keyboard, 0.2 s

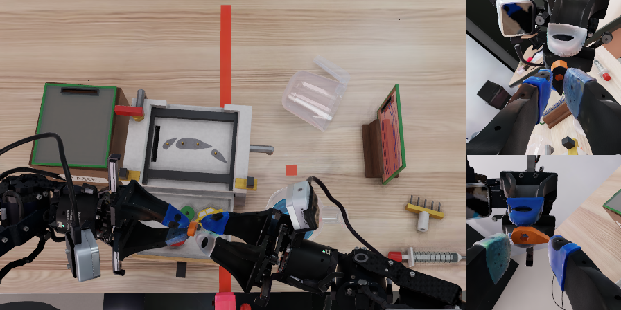R -35 627 100, -95 -8 31, 17 70 70, 27. L -57 624 102, 99 -6 -15, -7 69 -72, 10. Camera 896, 0 96 29, 100 0 0

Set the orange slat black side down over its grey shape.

R> x9 L> a1 f1 w2 x10
